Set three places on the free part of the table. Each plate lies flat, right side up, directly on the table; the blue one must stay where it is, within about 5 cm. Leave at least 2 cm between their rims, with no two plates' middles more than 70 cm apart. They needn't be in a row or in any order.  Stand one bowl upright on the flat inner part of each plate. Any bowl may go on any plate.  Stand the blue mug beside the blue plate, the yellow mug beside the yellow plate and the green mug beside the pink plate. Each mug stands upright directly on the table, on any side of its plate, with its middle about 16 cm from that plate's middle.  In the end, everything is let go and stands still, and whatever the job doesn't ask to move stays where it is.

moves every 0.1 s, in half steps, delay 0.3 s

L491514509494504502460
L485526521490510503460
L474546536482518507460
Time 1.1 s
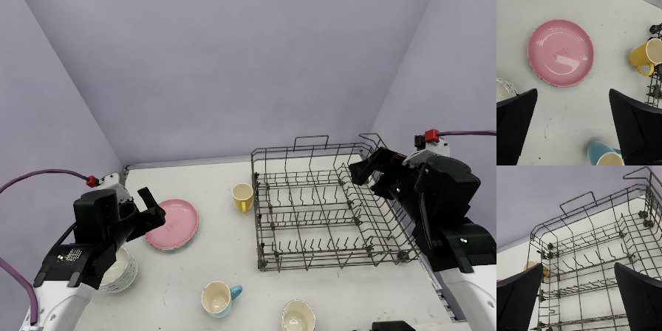C547 R575611350499523597592538492088 L430638335491556582593474528088

L465556548475524510477
L469544548479526511482
L471534552483530511492
L468522556487534511500
L468516556489532511500
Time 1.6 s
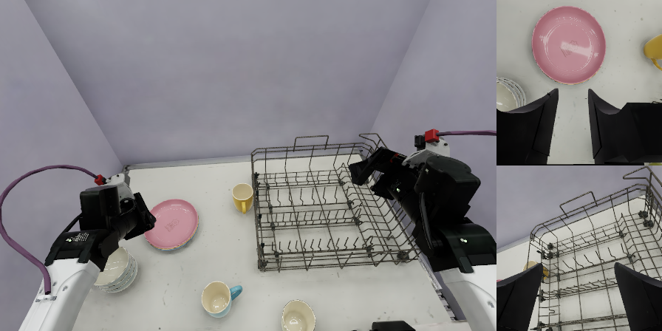C547 R575611350499523597592538492088 L425649339494568573594479527032

L464526558485532511500
L467534554483534511500
L467530550483532509500
L463534552481532511500
L463536552479532511500
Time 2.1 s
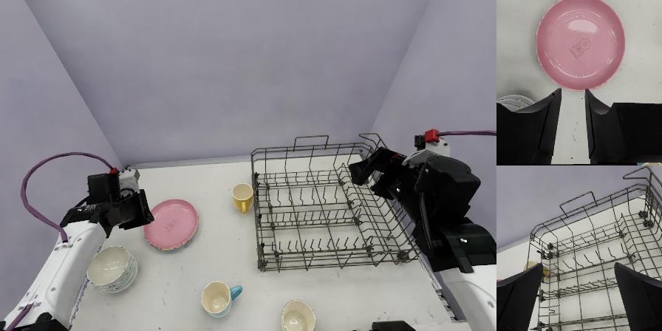C547 R575611350499523597592538492088 L419660348501578563598486516028

L465532548481530511500
L463538544481530509500
L466536536479530509500
L466530536482528507500
L474518526488522505500
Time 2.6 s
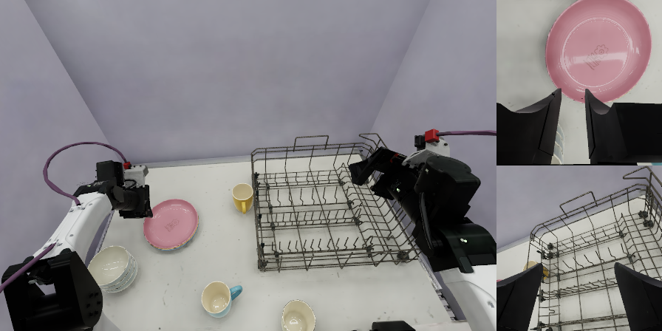C547 R575611350499523597592538492088 L412671358506587549600493502028

L479514519488518503500
L483508513490516503500
L481504519492514503500
L483506515492512503500
L483506509492510501500
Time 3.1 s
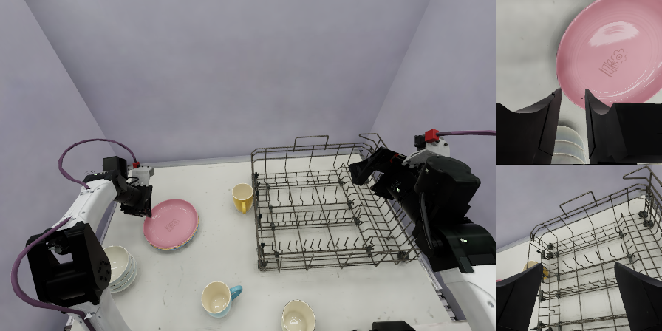C547 R575611350499523597592538492088 L407678363508592539599496490028

L486500507494508502500
L484500507496508502500
L484500507496508502500
L483502511494508504500
L485498509496506502500
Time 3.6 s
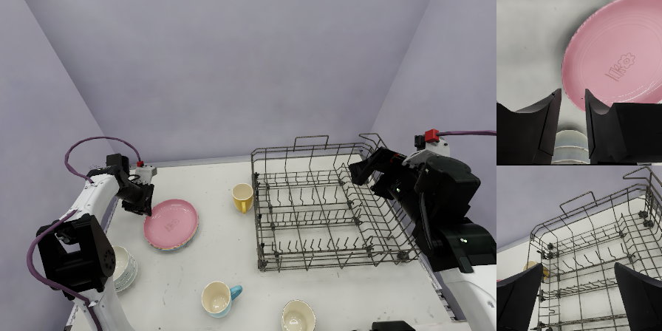C547 R575611350499523597592538492088 L406681366509594534599496485028

L488496505
L490492497
L490488499
L490488499
L490488499
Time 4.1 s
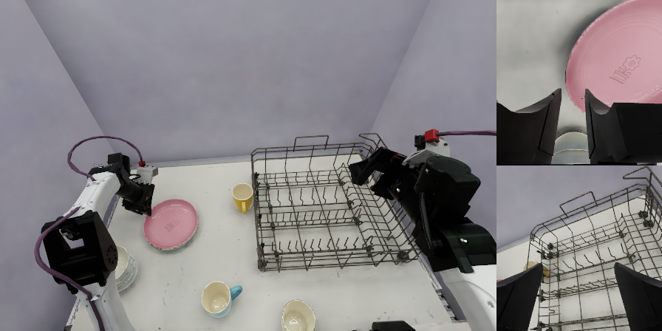C547 R575611350499523597592538492088 L405683368509595531598496482028

L492490501
L496494502
hold
hold
L502504500
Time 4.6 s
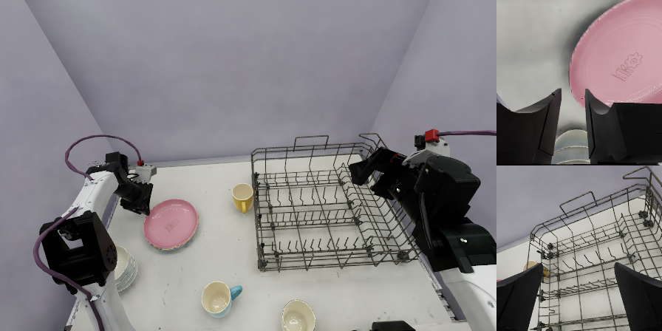C547 R575611350499523597592538492088 L404682368509595531598497481028

hold
hold
hold
hold
L498512504
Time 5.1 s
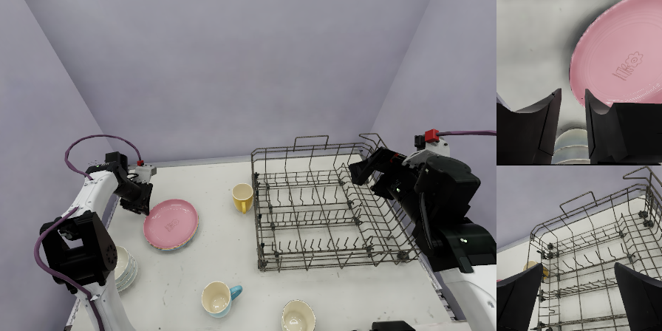C547 R575611350499523597592538492088 L403682367509595531598497481028

L496526506
L496542506
L496558506
L498560500
L498556496
L498540498
L498526500
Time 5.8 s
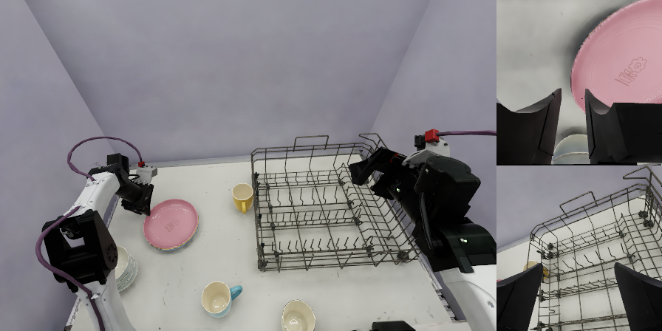C547 R575611350499523597592538492088 L403686368509595531598497481028

L496520500
L498520496
L499520492498500500494
L499518492498500500494
L498510496498500500473
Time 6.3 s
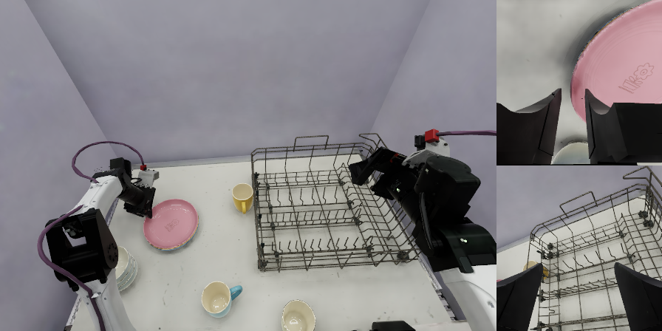C547 R575611350499523597592538492088 L403689369509594532598497481028

L498504500500500500477
L500502502500500500486
L498500502500500502493
L498502502500500502493
L498502502500500502493
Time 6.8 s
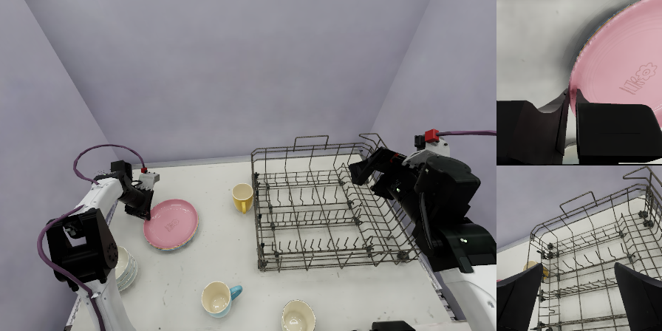C547 R575611350499523597592538492088 L403692368510595531598496481008

L498490502
L498478502
L500470500498500494493
L500462502497500486493
L500450500494500470493
L504438500493500455493
L508438497493500451494
L513442491493502449500
L519450487495502458500
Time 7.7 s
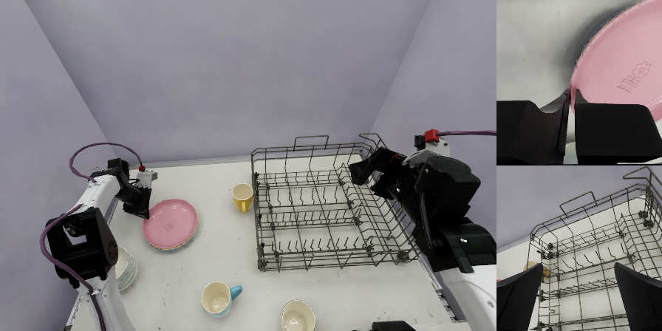C547 R575611350499523597592538492088 L403690369516595528598489482006

L527452490496500462500
L531452490500500470500
L530450494504500476497
L530450496505500480497
L530450498505500480497
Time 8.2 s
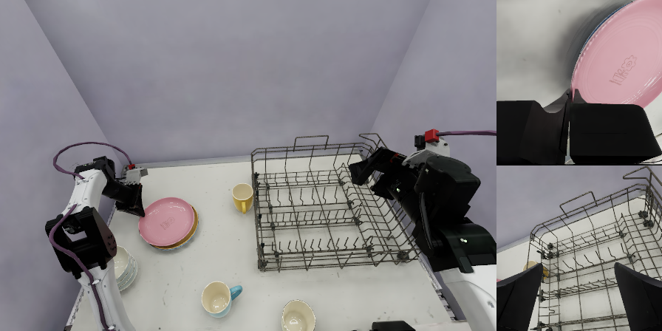C547 R575611350499523597592538492088 L400688369533591523594470483003

L530450498505498480497
L530454498505498480497
L530464496503498482497
L528472496501500484497
L522476499503500490497
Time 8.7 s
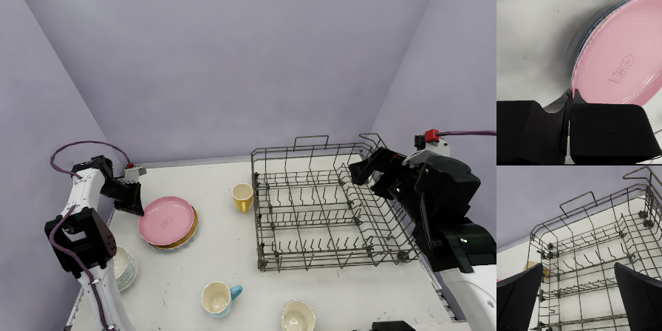C547 R575611350499523597592538492088 L400686369535591524593468483004

L514478503504498494497
L508488504
L504492502
L502492502
L502492502
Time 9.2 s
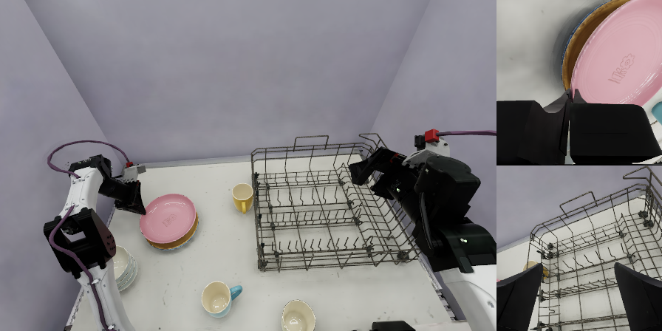C547 R575611350499523597592538492088 L403683368541588524591462483004

L500494500
hold
L498506500
L500510500
L500510500
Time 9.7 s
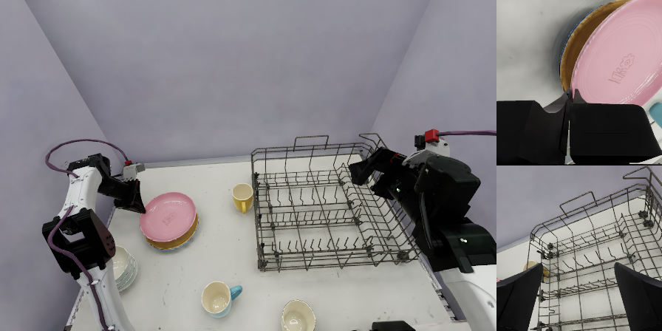C547 R575611350499523597592538492088 L403681368541587525591462484004

L498510498
L498508500
L498506500
L500506500
L498506498
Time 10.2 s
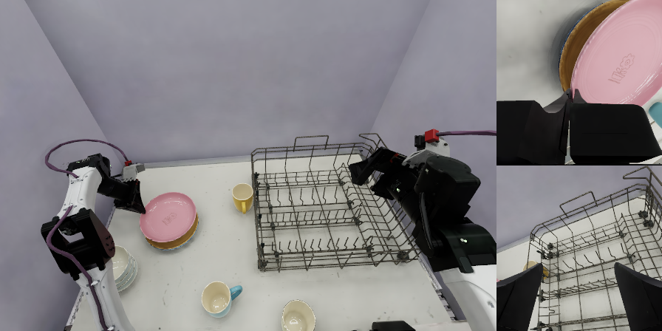C547 R575611350499523597592538492088 L403681368541587525591462484004

L507502490498508500497
L517500481498516500497
L542476473498530500497
L564452468500540500497
L579442451500550500497
L584436435502556500497
L558444444504542500497
L543466427498542500497
L537492416494542500497
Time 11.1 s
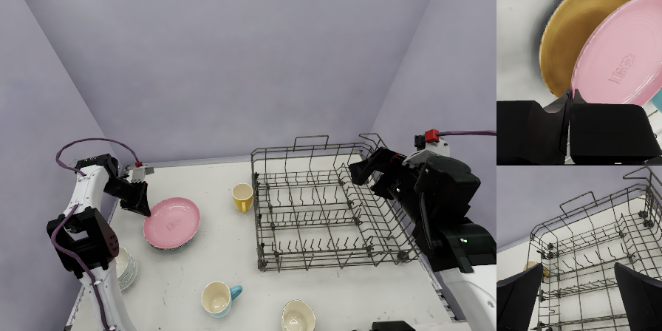C547 R575611350499523597592538492088 L411680365545588517587461470004

L533512420492540499497
L536516412490546499497
L539512418494552502497
L530506434496546502497
L529508430496550504497
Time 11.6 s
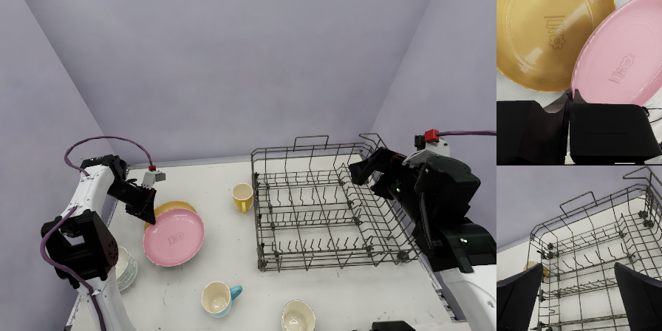C547 R575611350499523597592538492088 L419676353548587506578460452004

L523512423494552506497
L520524403490560505497
L519530393488564507497
L507538394488564507497
L496544400489560509497
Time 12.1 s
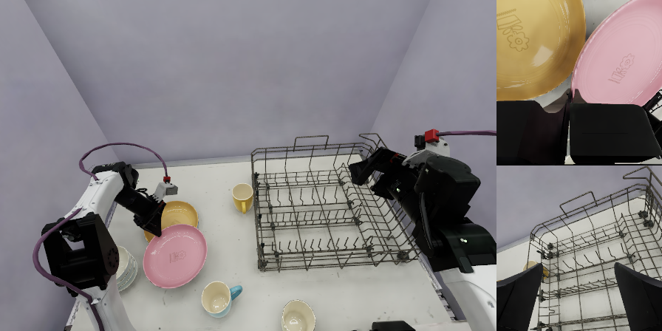C547 R575611350499523597592538492088 L426678342550587494563459433004

L487542415491550509497
L482544433491540509497
L481542449491532509497
L483542457491526509497
L483538459489524509497
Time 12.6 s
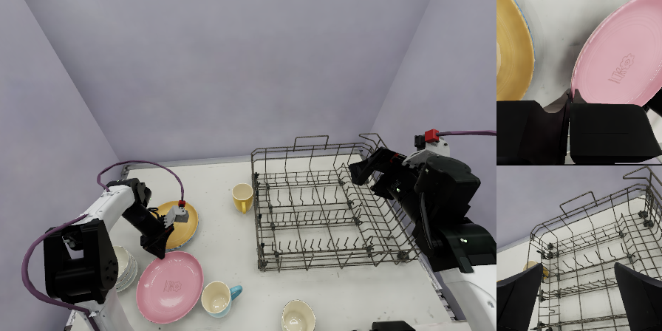C547 R575611350499523597592538492088 L430685327546586478541458419004

L485528459487520509497
L484522463485516509497
L486520465485514509497
L486522463483512509497
L486524461481512509497
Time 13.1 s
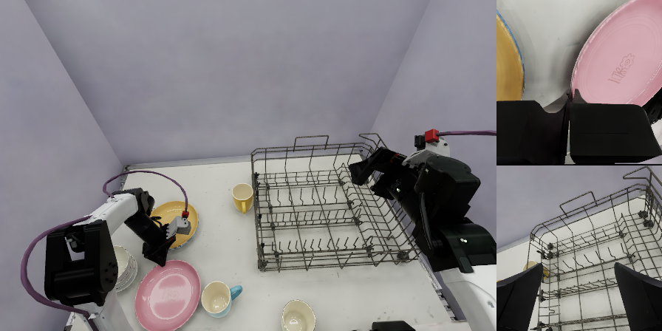C547 R575611350499523597592538492088 L430692324543587477533461414004

L487524459479512509497
L486526461481512509497
L486524463481512509497
L486522465481512509497
L486520467481512509497
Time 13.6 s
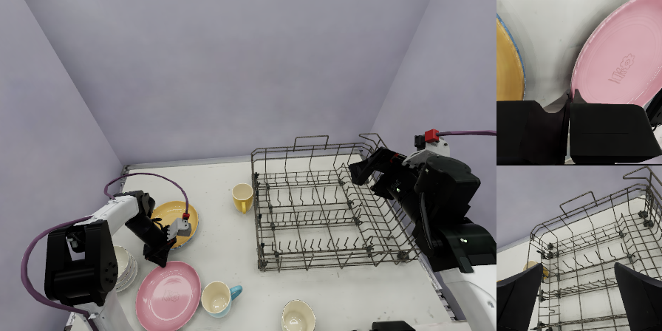C547 R575611350499523597592538492088 L430694324543588478533462414004

L486520469483512509497
L486520469483512509497
L486520467483512509497
L486518469483510509497
L486516473486510507497
L489508481490508505497
L491504487494506504497
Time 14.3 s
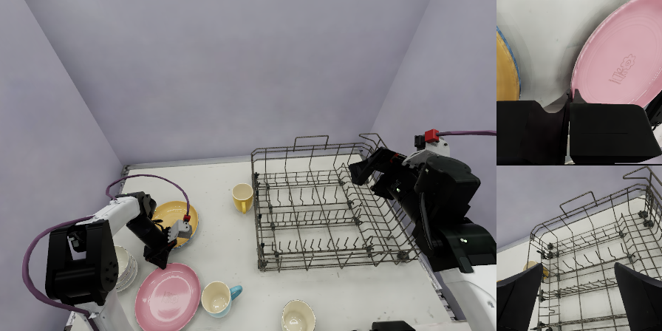C547 R575611350499523597592538492088 L430695323542587475532460414003

L493504490494502504497
L495504492494500504497
L496504494
L496502496
hold
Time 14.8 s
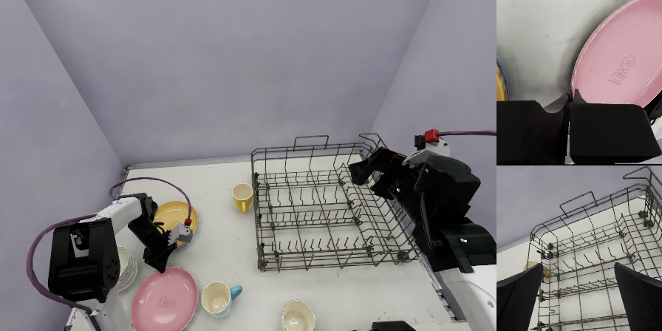C547 R575611350499523597592538492088 L429696320540587470529457415003

hold
hold
hold
hold
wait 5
L500502504502500500525
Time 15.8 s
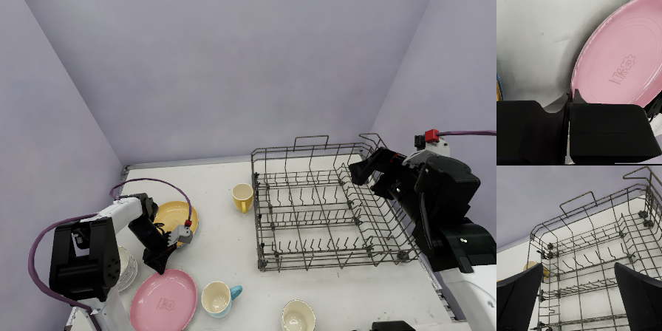C547 R575611350499523597592538492088 L429696319539586468530456415003

L500502504502500500525
L500502504502500498522
L505496508506500494500
L507494512508500495500
L509494511508500495500
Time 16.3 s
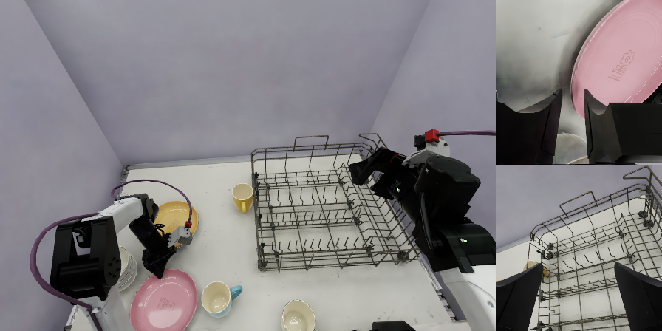C547 R575611350499523597592538492088 L427697318537587466530454417026

L509494511508500495500
L505474516506500494500
L503454520506500496500
L494424536510496499500
L489398549512492499500
L478402565518482499500
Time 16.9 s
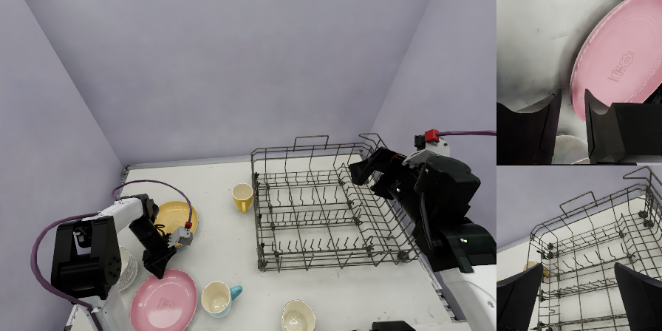C547 R575611350499523597592538492088 L428697318537586466530454417027

L471416570520470501500
L463442572522460501500
L463460580524454502500
L474472564518464501500
L473480578522464501500
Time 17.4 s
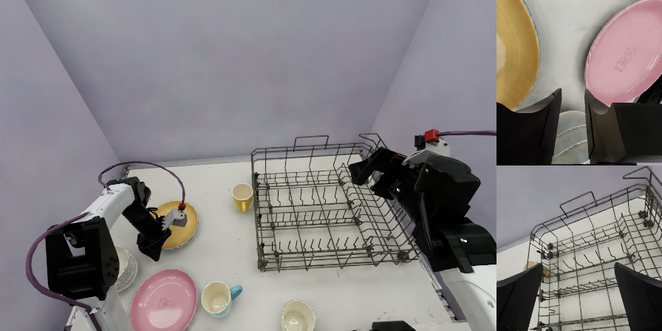C547 R575611350499523597592538492088 L425685329539589477536462415027

L470484590526460502500
L473490582524466502500
L466494592526462502500
L462494600528460504500
L468494588524466502500
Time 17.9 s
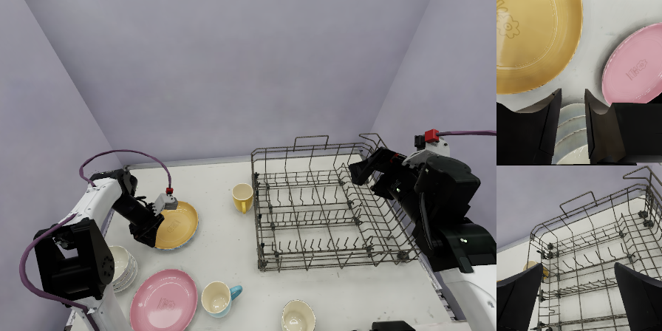C547 R575611350499523597592538492088 L420680339541591495554471421027

L462494598528462504500
L459496606532458502500
L466498592528466502500
L464502598530466502500
L464504596528466504500
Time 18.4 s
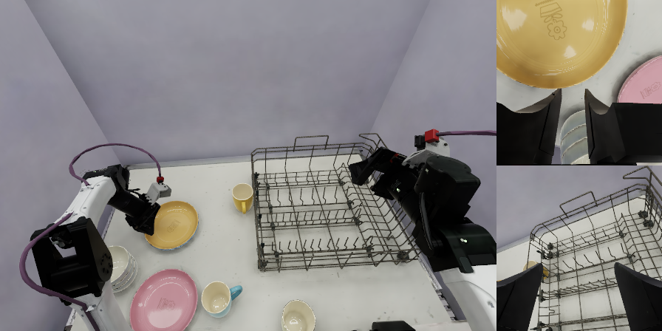C547 R575611350499523597592538492088 L416680348539592509567479429027

L464506596528466504500
L467504582526472504500
L465500574524476504500
L466500568522478503500
L468502562520478503500
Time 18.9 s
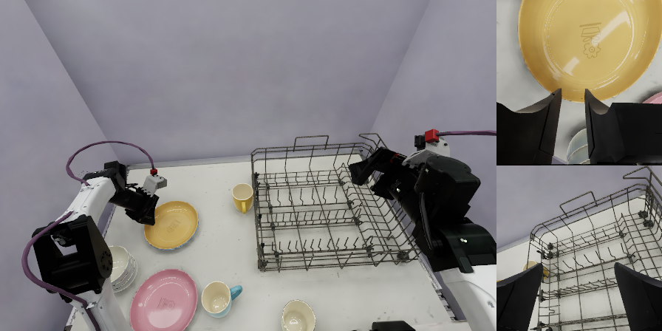C547 R575611350499523597592538492088 L412683360534590526580487442027

L470504556518480505500
L471504552516482505500
L473504544514486505500
L473506542512486505500
L471504542512486507500
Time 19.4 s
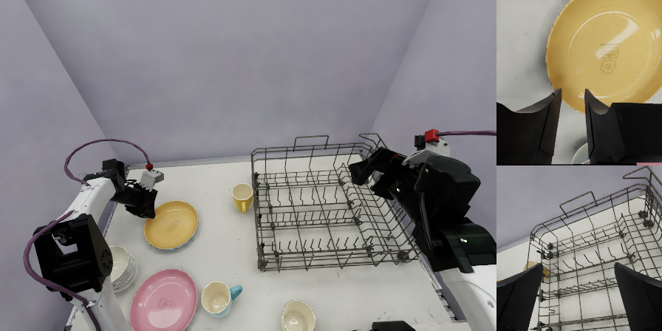C547 R575611350499523597592538492088 L410683367531588536585491449027

L469504542512484507500
L472500538512486507500
L472498536512490507500
L474498532510492507500
L476500531510492507500
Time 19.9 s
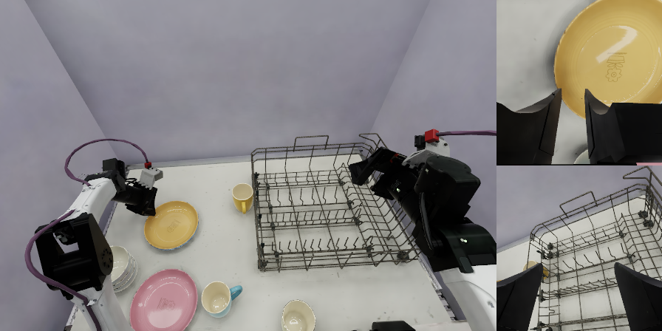C547 R575611350499523597592538492088 L409684369529587539588492453027

L476500529510492507500
L476498529510492507500
L478498527508494504500
L483498519506496504500
L489494515506498502500
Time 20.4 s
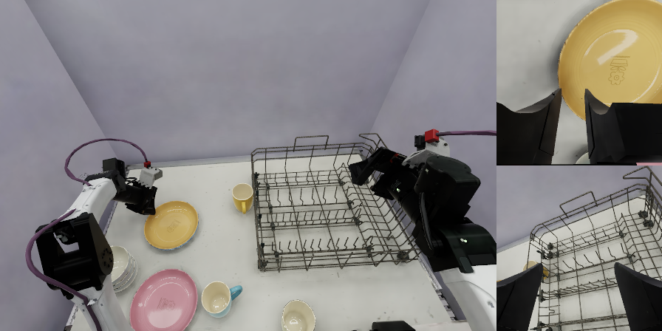C547 R575611350499523597592538492088 L408684371528587541589493454027

L495488512506500502500
L499486508
L502488504
L502492500
L502494498
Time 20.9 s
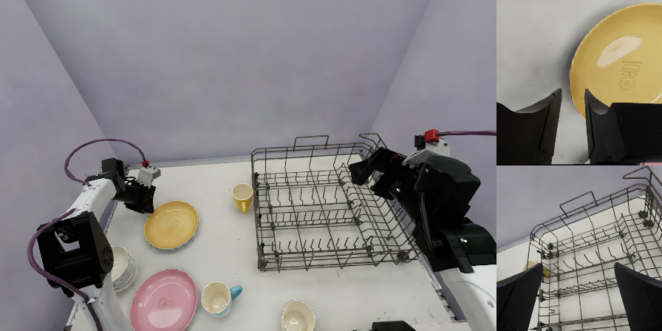C547 R575611350499523597592538492088 L406685373525586544590496456027

L502494498
L502494498
L502494498
L502496498
L502496498
L502496498
L502496498
L502496498
L502496498
L500510498
L500524500
L500542500
L500560500
L500570494
L501568492
L500558496
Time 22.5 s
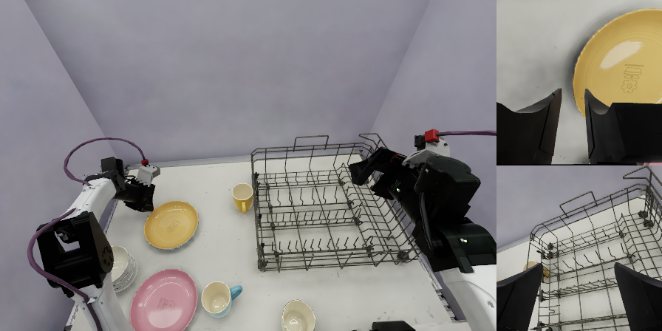C547 R575611350499523597592538492088 L405685375525585546590497456027

L500550496
L501548492494500498500
L503550488492500497500
L503552486490500497494
L503552486490500497494
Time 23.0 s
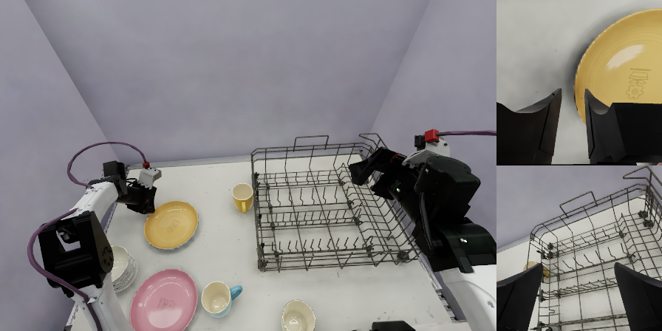C547 R575611350499523597592538492088 L405688375524584548590499456027

L503546486490500497473
L503532490494500498477
L500512496498500500487
L498506498500500500494
L498506498500500500494
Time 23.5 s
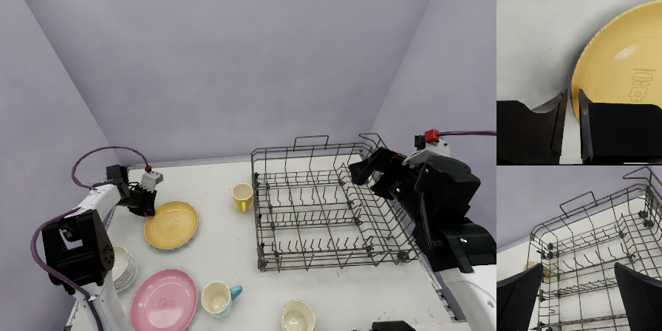C547 R575611350499523597592538492088 L405693374525586545590497456013

L498506498500500500494
L498494498
L498484498
L498476498496500494494
L498468498493500488494
L500454498484500473494
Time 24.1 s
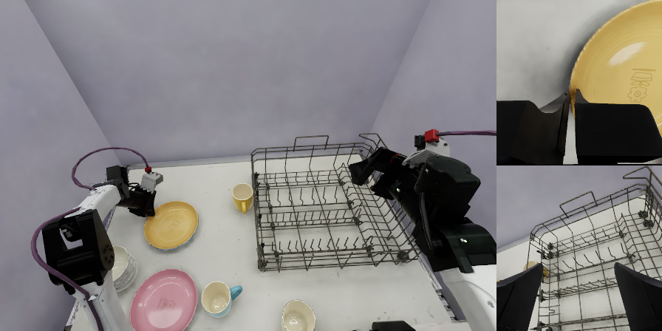C547 R575611350499523597592538492088 L406694374526585545590496456007

L502440498478500461494
L504436496479500455495
L508436493481500455500
L515444489486502461500
L521446489492502467500
L527448490496502474498
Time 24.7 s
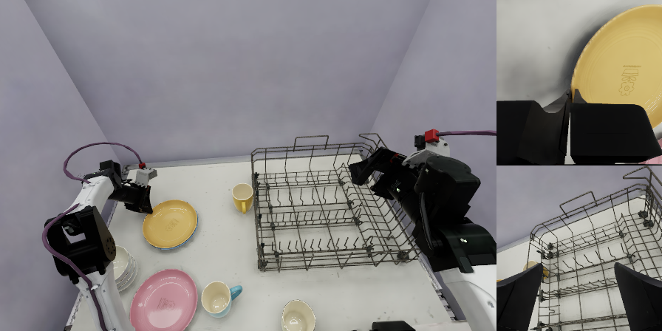C547 R575611350499523597592538492088 L404691375539585536588477459004

L529446490499502478498
L527442492501502480498
L526442494503500482498
L526442494503500482498
L526448494503500482498
